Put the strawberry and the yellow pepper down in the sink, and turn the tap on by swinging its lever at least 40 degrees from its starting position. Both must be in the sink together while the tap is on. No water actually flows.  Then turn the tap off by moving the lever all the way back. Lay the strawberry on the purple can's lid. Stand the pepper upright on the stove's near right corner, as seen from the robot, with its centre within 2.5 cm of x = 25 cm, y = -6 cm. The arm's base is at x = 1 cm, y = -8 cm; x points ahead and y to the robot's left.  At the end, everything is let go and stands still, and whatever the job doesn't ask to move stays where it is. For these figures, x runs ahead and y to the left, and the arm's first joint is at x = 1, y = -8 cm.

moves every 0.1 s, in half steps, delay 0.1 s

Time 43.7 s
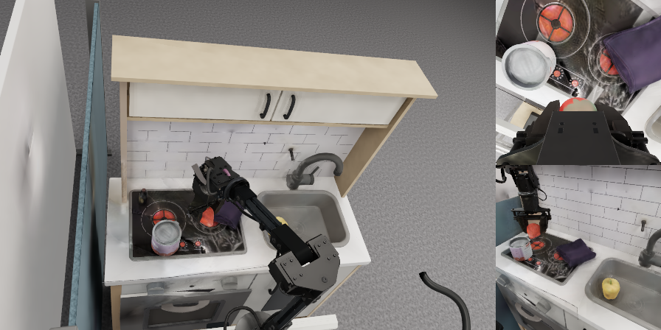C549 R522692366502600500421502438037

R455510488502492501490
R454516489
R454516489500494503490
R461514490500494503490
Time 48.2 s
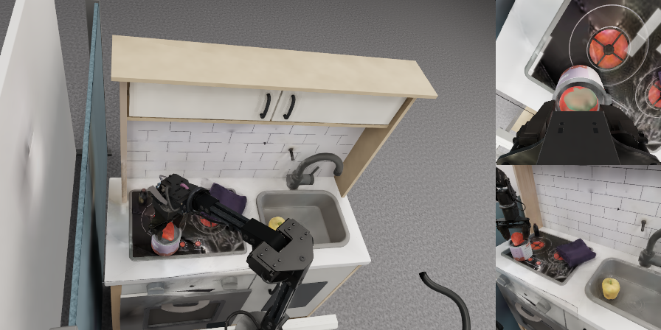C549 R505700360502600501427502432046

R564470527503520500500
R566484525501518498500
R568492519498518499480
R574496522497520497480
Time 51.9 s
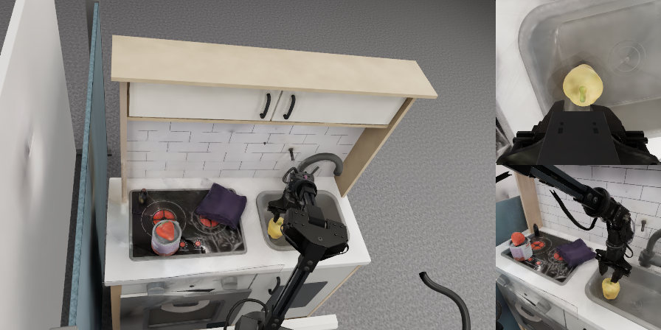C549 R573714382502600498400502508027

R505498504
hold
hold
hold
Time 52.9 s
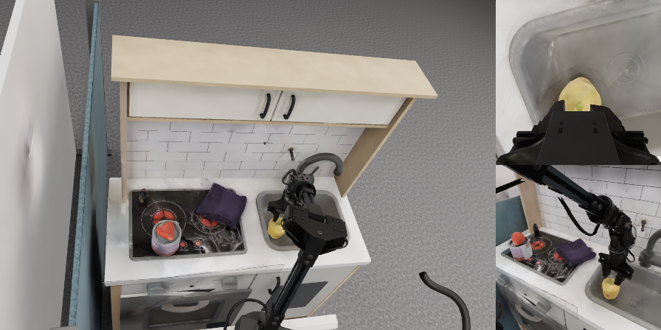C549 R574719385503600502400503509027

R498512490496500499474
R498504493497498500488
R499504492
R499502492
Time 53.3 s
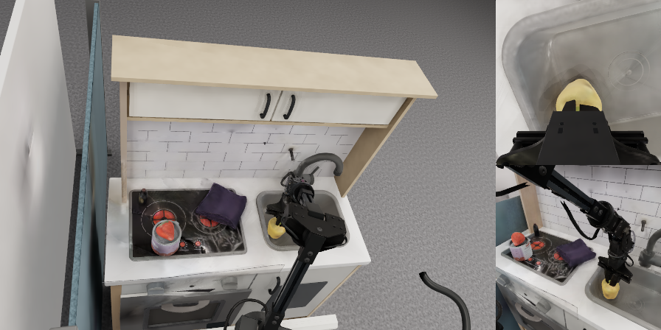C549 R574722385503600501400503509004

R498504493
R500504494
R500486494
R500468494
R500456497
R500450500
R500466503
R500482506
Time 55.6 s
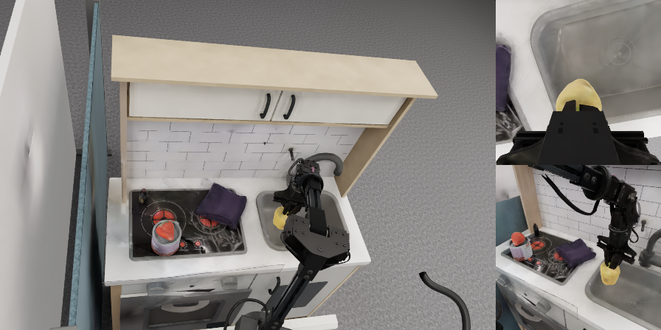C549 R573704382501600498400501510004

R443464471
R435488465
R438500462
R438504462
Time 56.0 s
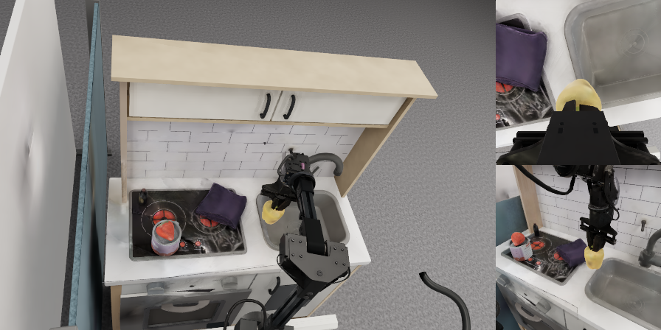C549 R563694378501600501401501511004

R437504463
R435508459
R436516460
R444524467
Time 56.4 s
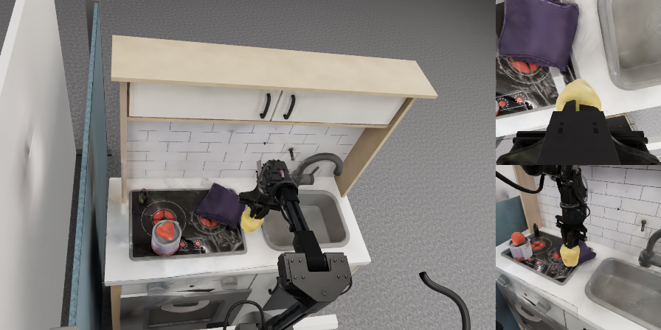C549 R548694370501600499401501511004

R453526472
R473520482
R482522490
R488530492
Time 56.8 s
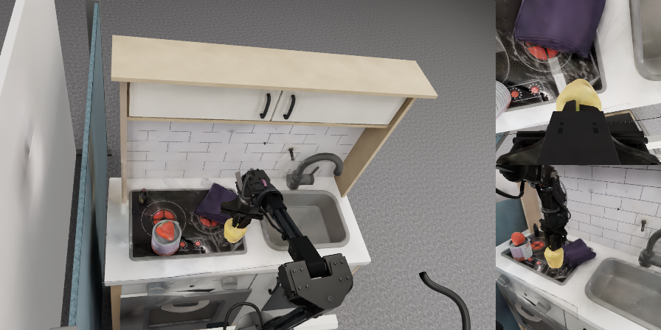C549 R540697365501600498400501509004

R489532491
R491528492
R492522493
R492522493
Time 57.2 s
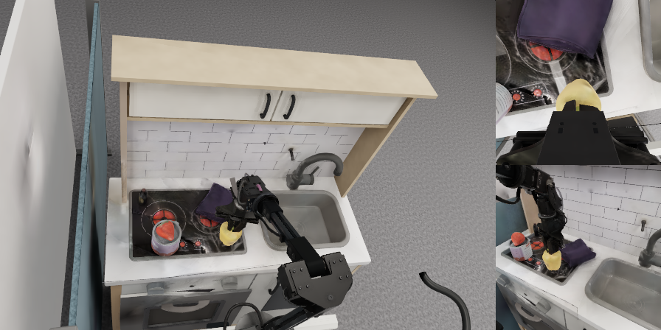C549 R538700364501600500400501510004

R497524495
R498524496
R498524496
R498520496
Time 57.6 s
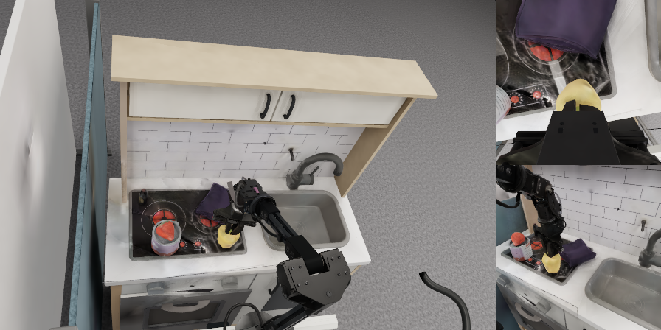C549 R538703364501600500400501510004

R500514494498500499523
R498510496498500499523
R498508496500500500515
R500508497
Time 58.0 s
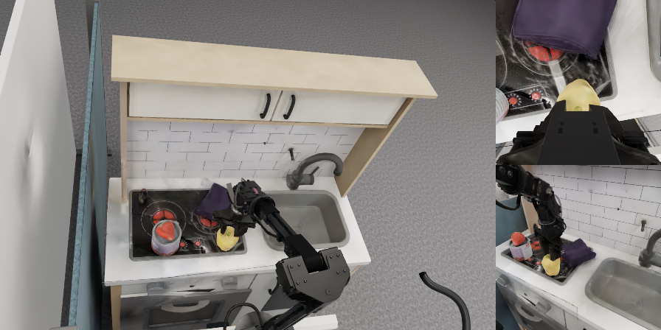C549 R538704364501600500401501510024

R500508497
R500506497
R498504499
hold
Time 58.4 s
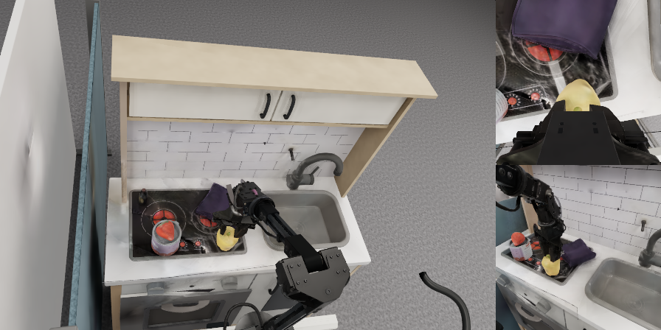C549 R538705364501600500400501510025

hold
hold
hold
R500488500500500500524
R500476500500500500524
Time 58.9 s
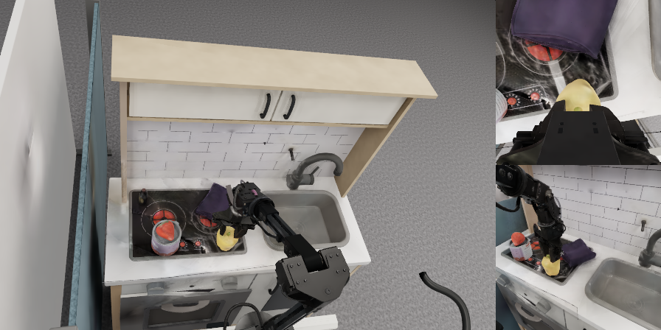C549 R538705364501600500400501510031

R509452505501500498513
R518430507
R537422522
R554426529
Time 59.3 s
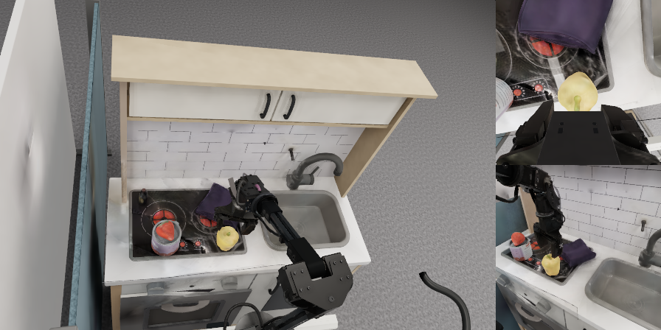C549 R539697364501600499400501509049

R551448523
R538464517
R523478507
R513486503
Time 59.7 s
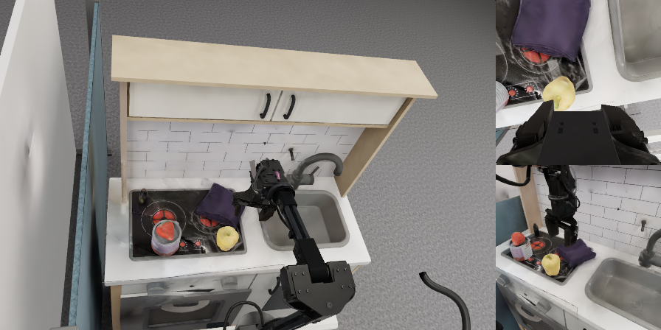C549 R546689367501600500400501509049

R507490501
R507490501
R507490501
R507492501
R504494501
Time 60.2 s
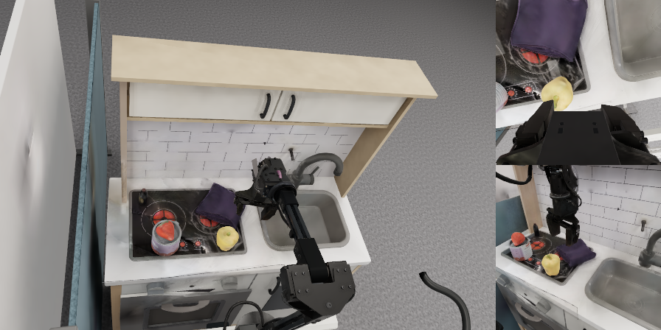C549 R547688368501600500400501510049

R503496500
hold
hold
hold
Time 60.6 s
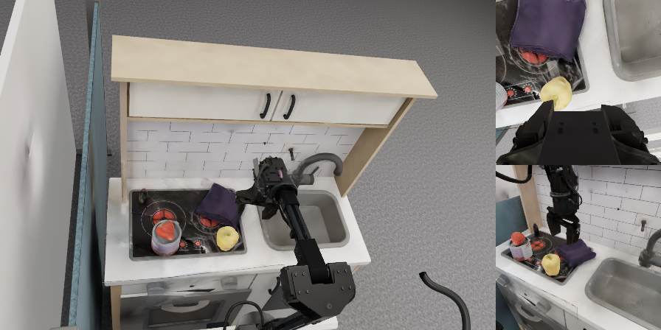C549 R547688368501600500400501509049

hold
hold
hold
hold
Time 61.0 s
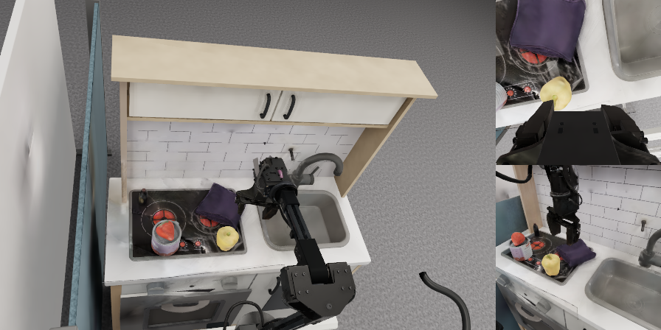C549 R547688368502600500400502510049

hold
hold
hold
hold
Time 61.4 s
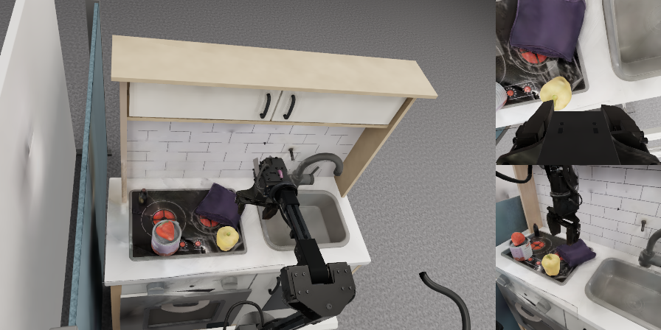C549 R547688368502600500400502510049

hold
hold
hold
hold
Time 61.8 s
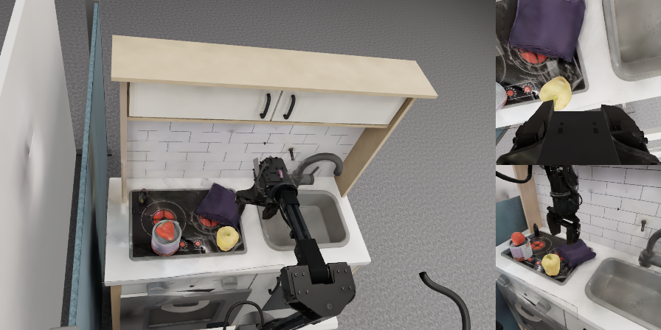C549 R547688368502600500400502510049

done
